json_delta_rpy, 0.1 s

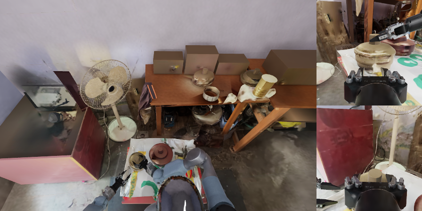R 513 230 119, 67 64 -38, 69 -72 0, 73. L 423 300 55, 77 -57 -29, -59 -81 0, 47. Camera -41 58 1379, 68 -4 -74, -7 -100 -1

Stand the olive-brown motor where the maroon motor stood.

{"right": {"position": {"x": 0.0, "y": 0.4, "z": -1.4}, "rotation": {"roll": 0.1, "pitch": -0.2, "yaw": 0.2}, "grip": 0.31}, "left": {"position": {"x": -1.4, "y": -0.5, "z": 0.3}, "grip": 0.47}}
